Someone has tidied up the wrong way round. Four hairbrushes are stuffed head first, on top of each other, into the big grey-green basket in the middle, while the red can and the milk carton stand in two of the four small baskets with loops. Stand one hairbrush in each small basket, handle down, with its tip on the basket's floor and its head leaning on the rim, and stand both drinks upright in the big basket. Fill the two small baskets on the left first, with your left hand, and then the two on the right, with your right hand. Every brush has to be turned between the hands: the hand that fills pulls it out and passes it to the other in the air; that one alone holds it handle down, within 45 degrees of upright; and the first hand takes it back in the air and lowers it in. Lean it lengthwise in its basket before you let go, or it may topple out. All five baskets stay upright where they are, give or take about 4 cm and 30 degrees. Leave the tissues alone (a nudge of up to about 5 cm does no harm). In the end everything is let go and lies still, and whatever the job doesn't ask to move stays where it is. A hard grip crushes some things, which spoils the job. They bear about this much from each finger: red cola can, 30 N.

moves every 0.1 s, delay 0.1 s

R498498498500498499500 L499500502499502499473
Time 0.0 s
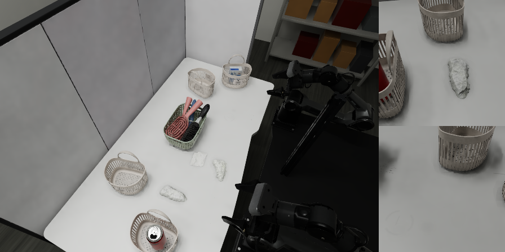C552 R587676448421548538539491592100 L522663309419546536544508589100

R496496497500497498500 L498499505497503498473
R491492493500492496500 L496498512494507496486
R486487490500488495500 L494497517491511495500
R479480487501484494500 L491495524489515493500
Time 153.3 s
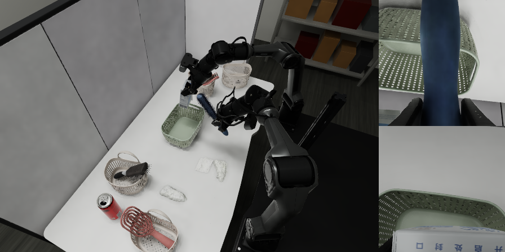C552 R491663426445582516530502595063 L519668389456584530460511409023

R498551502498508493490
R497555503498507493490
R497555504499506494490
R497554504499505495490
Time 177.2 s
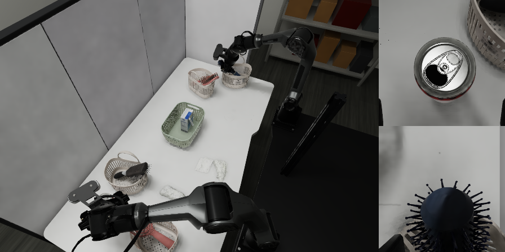C552 R544696508485585551538458582062 L426683313465583543580504559075

hold
hold
hold
hold
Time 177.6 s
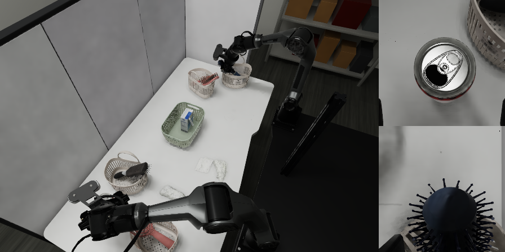C552 R544696508485585550539459582062 L426683313465583543580504559075

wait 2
R501496498 L499504502
R501493496 L497508504
R503481491 L493518510
R505468486 L490527515
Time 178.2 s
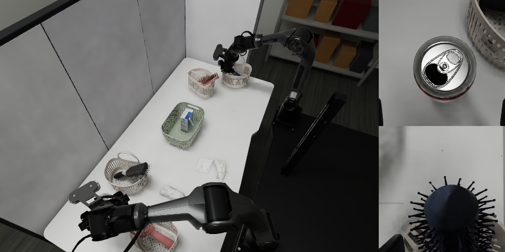C552 R544696508485586550540459582062 L426685313465583543580503559075

R505457484 L489529517
R505453484 L491527516
R505454486 L492523514
R504453487 L492520512
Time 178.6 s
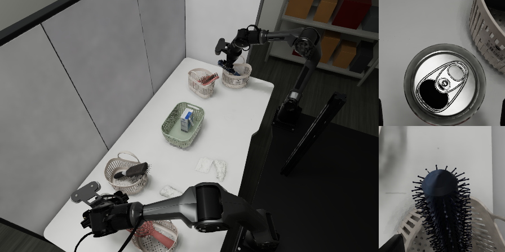C552 R546683503485585550541459582062 L423694318466583543580502560075

R505453488 L492519511
R504463490 L494515509
R504471491 L496512507
R504476492 L496509507
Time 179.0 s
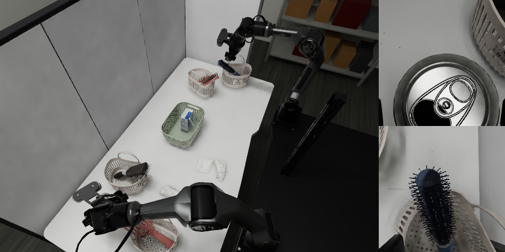C552 R546671501485585550541459582062 L421699320466584543580501560075

R503482494 L497506506
R502488495 L499505505
R502492496 L499503504500501502495
R501494497 L499502503500501502495
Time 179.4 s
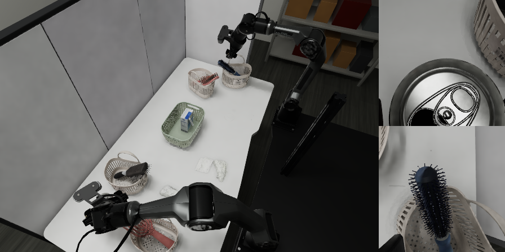C552 R547668500486586550540459582062 L421700321466583543580502560074

R501494497 L499501503500501502490
R501494497 L499501502500501501490
R501495498 L500501502500501501490
R501496499 L500501502500501501490
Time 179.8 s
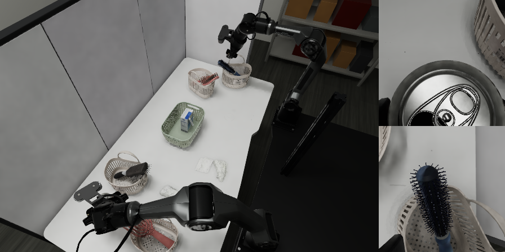C552 R547667500485585550540459582062 L421701321465583544580502560061

L500501502500500500490
L500500501500500500490
L500500500500500500490
L500500499500500500495
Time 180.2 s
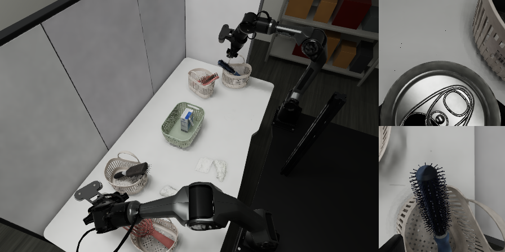C552 R547667499485585550539459582062 L421701322465583544581503559054

L500500500500500500495
L500493500500498500495
L500487499500496500505
L500473500500492500500
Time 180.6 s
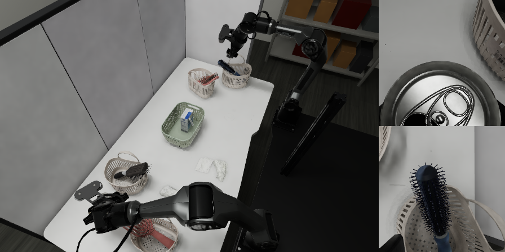C552 R547667499485585550539459582062 L421700322465583544580502560054

L501459499500489500500
L501461499499490501500
L502458499500490501500
L503457500500489500500
